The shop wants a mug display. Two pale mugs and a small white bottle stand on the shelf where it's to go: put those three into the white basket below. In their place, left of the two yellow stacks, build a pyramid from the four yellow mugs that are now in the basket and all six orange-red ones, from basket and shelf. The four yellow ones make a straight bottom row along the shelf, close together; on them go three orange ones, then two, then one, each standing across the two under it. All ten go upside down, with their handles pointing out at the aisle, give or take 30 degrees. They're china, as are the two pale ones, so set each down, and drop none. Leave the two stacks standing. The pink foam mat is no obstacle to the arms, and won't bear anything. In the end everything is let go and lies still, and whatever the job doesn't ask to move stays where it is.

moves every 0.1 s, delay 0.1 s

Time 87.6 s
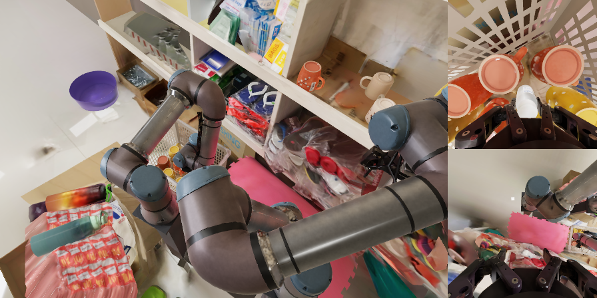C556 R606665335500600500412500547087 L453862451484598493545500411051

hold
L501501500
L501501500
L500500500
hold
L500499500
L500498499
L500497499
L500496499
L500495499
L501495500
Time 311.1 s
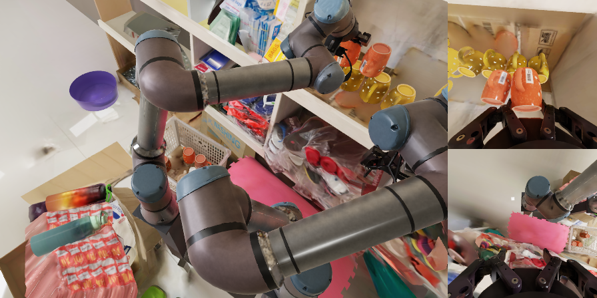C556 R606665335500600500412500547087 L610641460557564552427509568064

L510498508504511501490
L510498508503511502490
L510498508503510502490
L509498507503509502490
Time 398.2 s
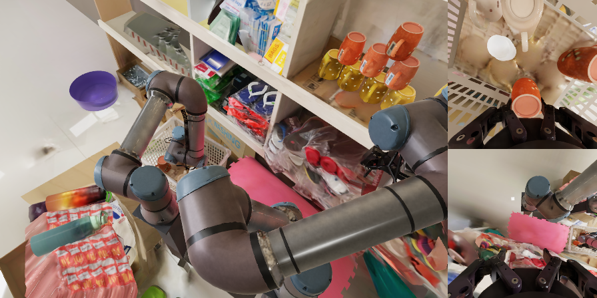C556 R606665335500600500412500547087 L445857485504597526401500515064

L501484496498499500460
L502473492496497501490
L505463489494495502490
L508451481491493503490
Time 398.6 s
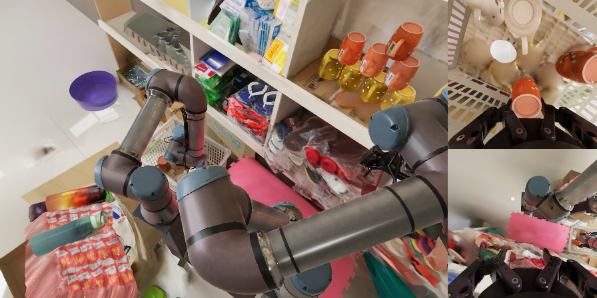C556 R606665335500600500412500547087 L445855483503597524401500514064

L511442474488491505490
L517431471487490506490
L523423469486490508490
L529420473488491508490
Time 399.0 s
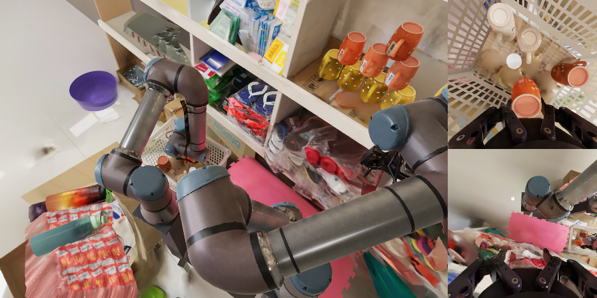C556 R606665335500600500412500547087 L448841477498599514400497507064

L534419477490493508490
L540418482492494507490
L532437488495496505490
L535436490496497505490
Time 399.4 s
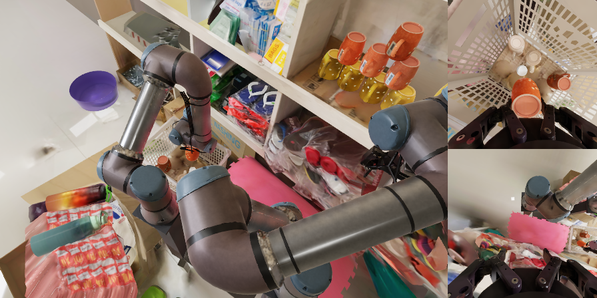C556 R606665335500600500412500547087 L456822472491600505400491501064

L537435492498497505490
L542429493499496505490
L546423493500496505490
L536439495500496504490
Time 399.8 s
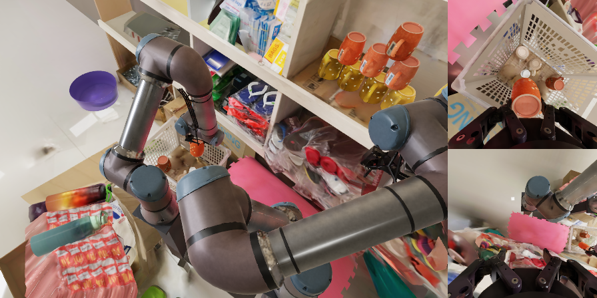C556 R606665335500600500412500547087 L463809470488599502401488499064

L537437495501496504490
L539434494502496504490
L544427494503496504490
L548420492503496504490
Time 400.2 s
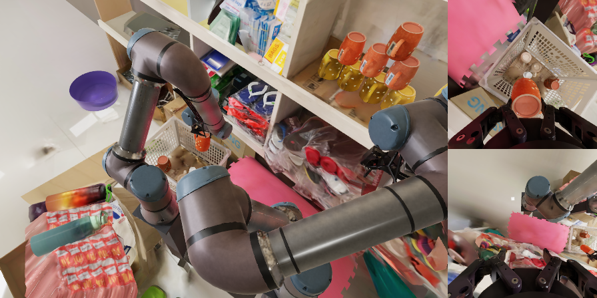C556 R606665335500600500412500547087 L472793468484599501401484496064

L538437494503497503490
L538434493503497502490
L539432492504497502490
L543425490504497503490
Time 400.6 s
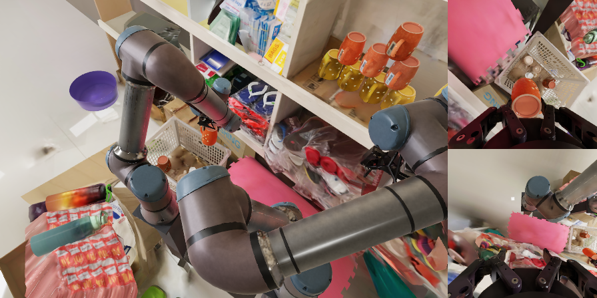C556 R606665335500600500412500547087 L483775466480598503402480492064

L535439492504498502490
L536436491504498502490
L537433490505498502490
L540425488506498503490
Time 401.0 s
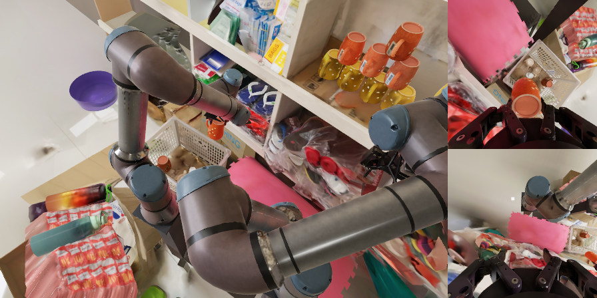C556 R606665335500600500412500547087 L492759464478597505403478489064

L543418486506498503490
L534435489505499503490
L534432487506499503490
L535430486506499503490
